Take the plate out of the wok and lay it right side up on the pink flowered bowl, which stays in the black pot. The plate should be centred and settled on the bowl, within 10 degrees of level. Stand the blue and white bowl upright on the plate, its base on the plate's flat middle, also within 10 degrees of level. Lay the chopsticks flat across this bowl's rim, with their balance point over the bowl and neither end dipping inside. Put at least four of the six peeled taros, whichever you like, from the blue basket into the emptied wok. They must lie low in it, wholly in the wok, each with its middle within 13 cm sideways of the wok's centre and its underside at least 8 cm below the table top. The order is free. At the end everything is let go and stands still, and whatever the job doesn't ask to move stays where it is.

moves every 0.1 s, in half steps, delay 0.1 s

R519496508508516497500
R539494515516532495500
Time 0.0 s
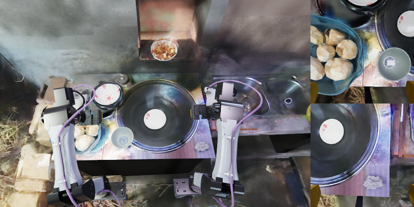C559 R561677341495589545600502506093 L426678334499590543600499506093

R561504519521550494491
R577508518525562494491
R589520519525570494488
R597528523523576494493
R602546530517578493489
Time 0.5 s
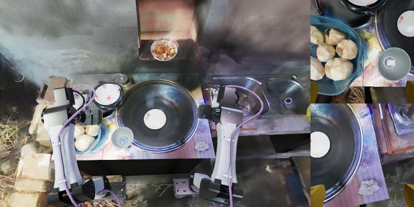C559 R571684342511587548597500477080 L426678334499590543600499506093

R606556536515580493492
R608560534513580493489
R610566534511582493492
R608560528513582491489
R606556524515582489492
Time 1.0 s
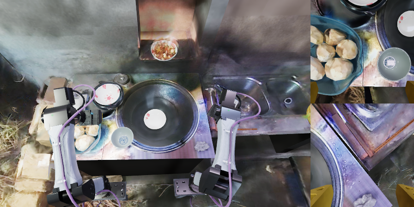C559 R588698346533586538578498437063 L426678334499590543600499506093

R603552518515580489489
R603554516515580489492
R601544522515576487490
R600534526517572487493
R592530527517562487492
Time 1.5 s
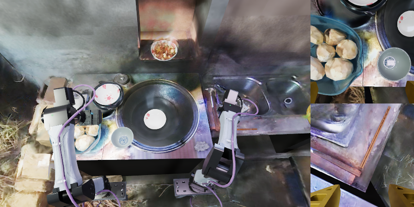C559 R605712350549585521543498410047 L426678334499590543600499506093

R588520529519556485495
R582522526517546483494
R578530524515540485500
R571544517509532489500
R563554511505528490500
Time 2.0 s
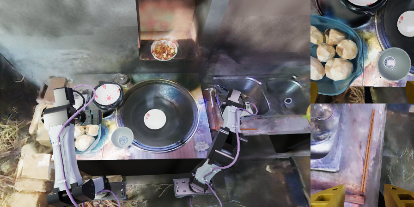C559 R617723354555583510517501401038 L426678334499590543600499506093

R550558500499520492500
R537560489494514496500
R527538486496510494500
R519522483496510494500
R515510487496508494500
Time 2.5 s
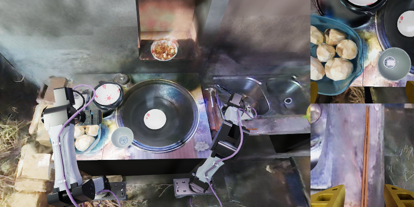C559 R623734354556583505509500400038 L426678334499590543600499506093

R513506489498508494500
R513506489496508494500
R511506487496508496500
R511508487496508496500
R511508487496508496500
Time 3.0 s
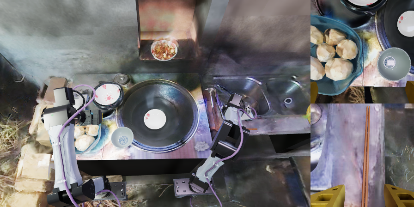C559 R623734354556582506509501400038 L426678334499590543600499506093

R511508487494508496500
R511508487494508496500
R511508487494508496500
R511506487494508496500
R511506487494506496500
R509504489496506496500
R509502489496504496500
R509504489496504496500
R507504488496504498500
R507504488496504498500
R507504488496504498500
R507504488496504498500
R507504490496504498500
R507504490
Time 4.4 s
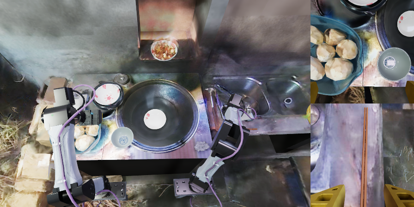C559 R624734353557582504507500400038 L426678334499590543600499506093

R503504492
R502504494
R500504494
R500504494
R500504496
R500504496
R500504494
R500504496
R500504496
R500504496
R500504496
R520526500498504500500
R540548505
R549566510500506500500
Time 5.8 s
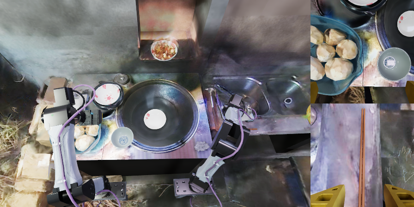C559 R625736352557582502506498400038 L426678334499590543600499506093

R551564518
R540554527506500494500
R532546532511496493500
R522536532511496493500
R514530523508496495500
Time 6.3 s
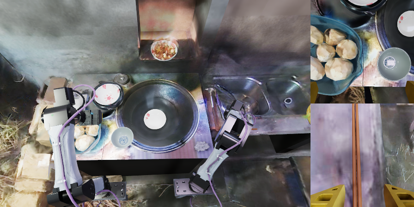C559 R632751352557582497501496400038 L426678334499590543600499506093

R509528515504496496500
R505532508
R502524506
R502514504
R500508502
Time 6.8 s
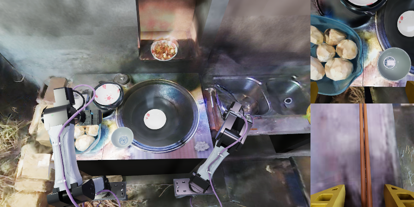C559 R634756354558581500501499400038 L426678334499590543600499506093

R498508500
R498508500498496502462
R498508498498496502462
R498508498498496502484
R498508498498496502491
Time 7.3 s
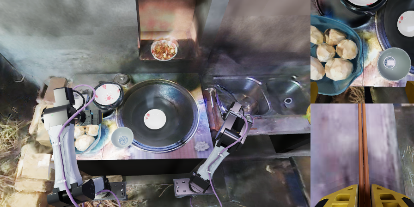C559 R634756355559581500501500400011 L426678334499590543600499506093

R498508500498496502490
R498508500498496502490
R492468493496496504491
R489428489494496506490
R483398487492496505490
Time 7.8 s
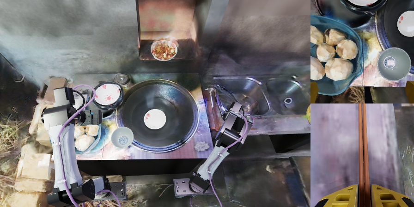C559 R634756354559581500501499400011 L426678334499590543600499506093

R479368490496494504491
R472348504502492500490
R461344509504490498490
R453356510504488500490
R445368514504486500491
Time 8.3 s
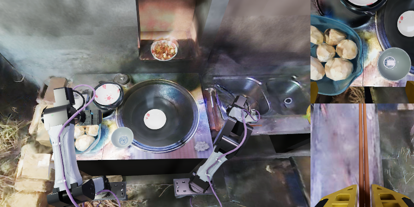C559 R631737353558581500503498400011 L426678334499590543600499506093

R451388512504488498490
R461400511506490498490
R473448508502494500491
R483488507500496502490
R488496505
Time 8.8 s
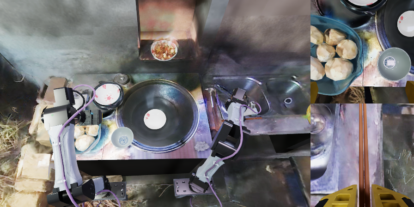C559 R626725356559581504508499400011 L426678334499590543600499506093

R488496503
R486496503
R486496503
R486496503
R486496503
R486496503
R488496501
R492496499
R496494498
R496494498
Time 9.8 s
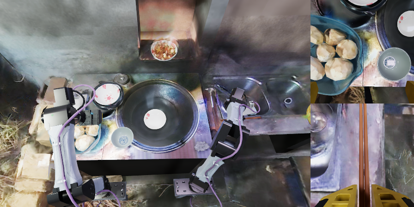C559 R625725357558581505509499400011 L426678334499590543600499506093

R498494498
R498494500
R498494500
R498494500
R498494500
R498494500
R498494500
R498494500
R500494502
R500494502
R472474504506488498491
R444454504510476497491
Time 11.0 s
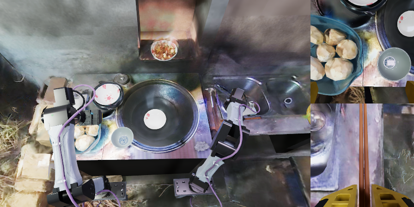C559 R624725356558581504509498400011 L426678334499590543600499506093

R396452496508464497491
R366452492510456499491
R347462486506452500491
R337476478502450502491
R338484464498452500491
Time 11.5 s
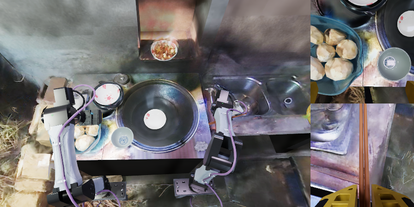C559 R601719354556581519532500405011 L426678334499590543600499506093

R339488450494454500491
R345488448496456498491
R351486455500458498491
R355486457502458496491
R357486459502456496491
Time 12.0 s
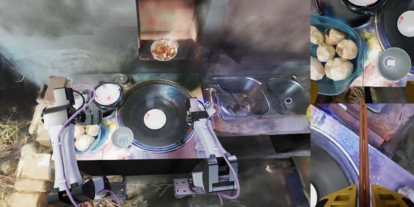C559 R564717349544582538565500424011 L426678334499590543600499506093

R354484467504456496491
R350482474504456496491
R348486474504456494491
R343488476504454494491
R342492474504454494491
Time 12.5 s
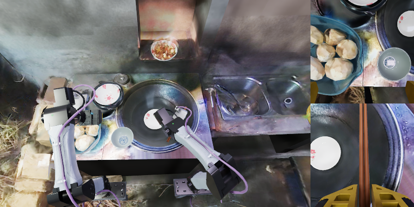C559 R529715342526581552589500455011 L426678334499590543600499506093

R342492470504454496491
R338488470508452499491
R336486471510450501491
R350488474510456503491
R361488481510462507491
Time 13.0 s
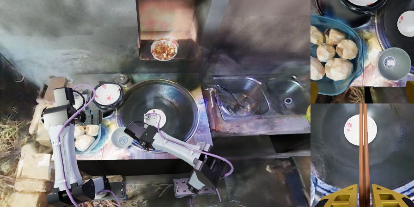C559 R495716333507581557599498490011 L426678334499590543600499506093

R382490491509470509491
R398492494507474509491
R406496497506478506491
R408498497504480506491
R406502501504482506491
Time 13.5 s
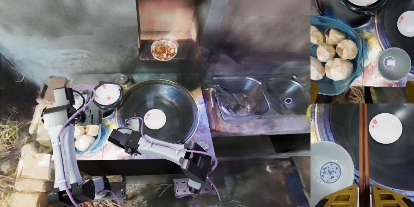C559 R476717329497581559600498508011 L426678334499590543600499506093

R408506501503484508491
R413508505503488508491
R419510510501492508491
R447512510504496504491
R475514510504500502491
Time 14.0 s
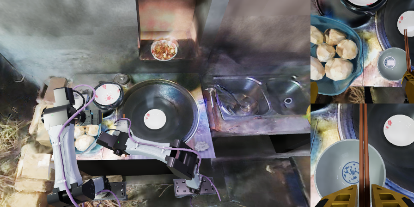C559 R463720328493580559599498514011 L426678334499590543600499506093

R492510505
R492506505
R492506505
R492506505
R491506507
R492506505
R494506506
R494506506
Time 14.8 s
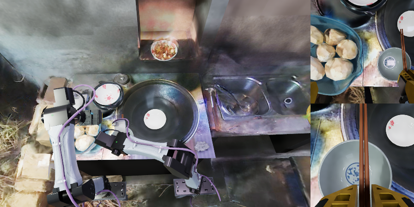C559 R461721329493580559599498514011 L426678334499590543600499506093

R496506506
R496506506
R496506506
R496506506
R496506506
R496506506
R498506504
R500504502
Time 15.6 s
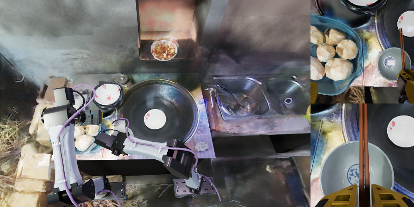C559 R460721329492580560599499514011 L426678334499590543600499506093

hold
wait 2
R494516506
R489528509
R485536511
R485532511
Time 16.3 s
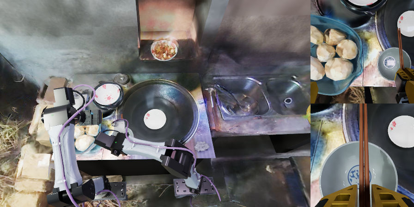C559 R459723330493580560599499514011 L426678334499590543600499506093

R489522513
R491516513
R495512512
R497516510
R499518512
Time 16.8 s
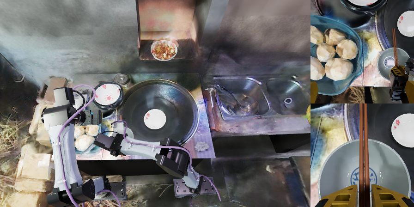C559 R457728330492579560599499514011 L426678334499590543600499506093

R499520512
R501514512
R503508510
R503504510
R503502510
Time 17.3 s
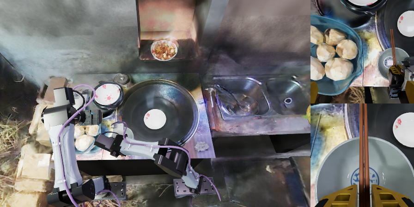C559 R457730331492579560599499514011 L426678334499590543600499506093

R505502510500500498523
R505502510500500498523
R505502510500500498518
R505502510
R505504510
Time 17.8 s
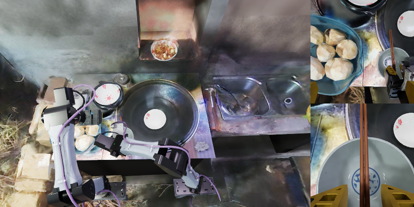C559 R456730331491579560599500514032 L426678334499590543600499506093

R505504508
R507504509
R507504509
R507504509
R505502510
R505502510
R505502508
R504502506
R504502506
R504502506
R504502506
R504502504
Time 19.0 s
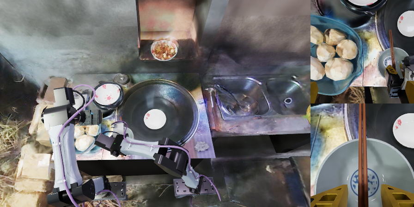C559 R457730331492579561599499514032 L426678334499590543600499506093

R502502504
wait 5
R507458483
R515416465498500502500
R538412453496498500500
R558408446494496502500
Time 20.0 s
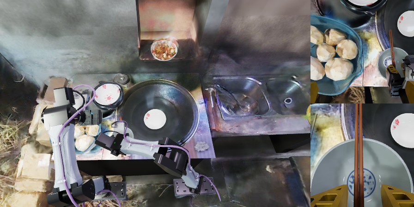C559 R458730331494580560599497515032 L426678334499590543600499506093

R594418451490492503500
R628444458482490499500
R659458464477490492505
R673456473477492490505
R672446477477490492510
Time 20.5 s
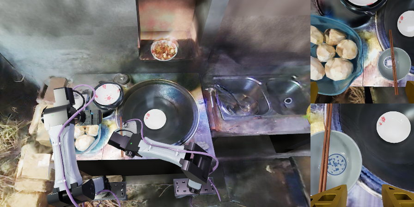C559 R478718326492582556599498517035 L426678334499590543600499506093

R666442477478486494508
R652430481480484498514
R642422483480482500510
R632418482482480503515
R624412481482478505511
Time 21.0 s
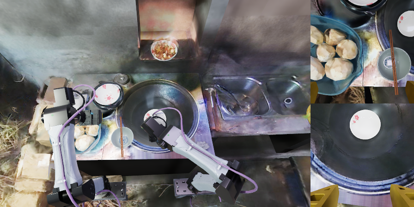C559 R511705330494586551599498515054 L426678334499590543600499506093

R616404483485478509516 L507504515503500508500
R612402482489478509511 L514510529507498517500
R611416488485482509516 L549528548506510521489
R606426498483484509511 L576538560506520521489
R592432503485488511513 L603548566504530520485
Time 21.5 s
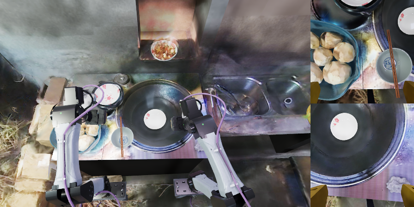C559 R541688335496588547600499510079 L433681337496590542600505498085

R576438506489488511508 L617556573502536520490
R550444498495488514508 L622566578500540520486
R534446497501490512500 L624568578502544522491
R510468495503492510500 L626558580506544521486
R498486498504496506500 L632548582508544521490
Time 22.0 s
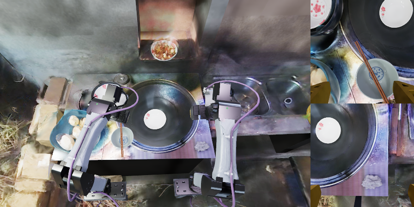C559 R562678341499590544600500504092 L460695348499592540593515467063

R486492495502496506500 L630554582506544521487
R482492495503496508500 L630556582506544521492
R482490495503496508500 L620568577502542520489
R483490493503496508500 L617578571498540520492
R483490493503496508500 L609592566494536520490
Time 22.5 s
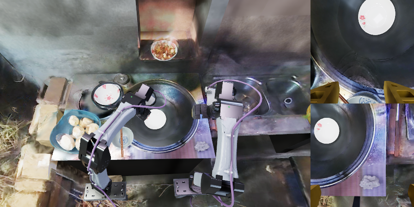C559 R563678342499590543600499504092 L486711360499594535576523440043

R483490493504496506500 L602602560492534519494
R483490493504496506500 L585616547486530523493
R483490493503496508500 L568628533480526525495
R483490493503496508500 L552638526476520524500
R481490492503496508500 L539646517472516524500
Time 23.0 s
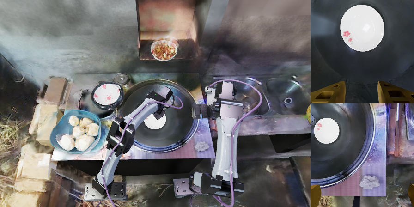C559 R563678342499590543600499504092 L506735371496596527561524424031

R483490493503496508500 L529650516476510520500
R483490493503496508500 L525652518481508517500
R483490493503496508500 L521632516489506511500
R483490493503496508500 L521614516496504504500
R483490493503496508500 L504594494494504506500
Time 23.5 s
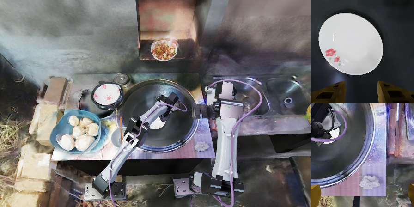C559 R563678342499590543600499504092 L514764379490598519556521420031

R483490493504496506500 L497582488494504506500
R485490493504496506500 L497570486494504506500
R488490493504498504500 L494572479491504507500
R490490493 L496564476490504505500
R490490493 L500550474488504503500
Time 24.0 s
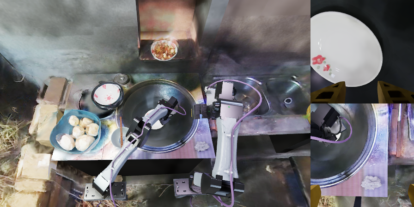C559 R562678342497590544600501505092 L513775378489598517556521420031

R490490493 L502536476490504501500
R490490493 L502530480492504501500
R490490493 L502528480492504501500
R492490493 L500528478492504501500
R492490493 L500526478492504503500
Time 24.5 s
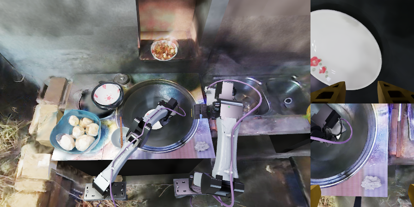C559 R562678342497590544600501505092 L513778378489598517556520419031

R492490493 L500524478492504503500
R490490493 L503516482492504501500
R490490493 L501518484492504501500
R492490493 L501516484492504501500
R492490493 L503516486494504502500
R492490493 L503516486494504502500
R493490491 L503516486494504502500
R492490493 L501516486494504502500
R494492494 L503516486494504502500
R494494494 L501516486494504502500
